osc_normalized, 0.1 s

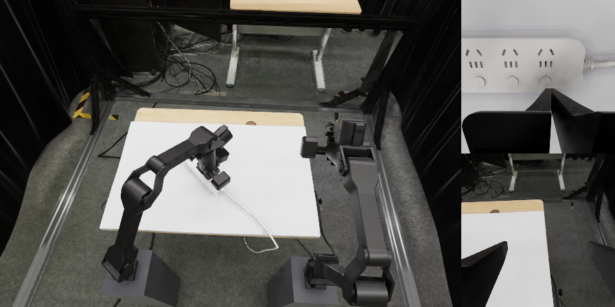R 351 -321 283, 76 -3 -65, -4 -100 -1, 86. L 331 62 66, -1 1 -100, -73 -68 0, 0. Camera -143 -33 976, 54 1 -84, 4 -100 1

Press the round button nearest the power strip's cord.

[0.000, 0.000, 0.000, 0.000, 0.000, 0.000, -1.00, 0.004, -0.003, -0.036, -0.007, 0.003, 0.007, 1.00]
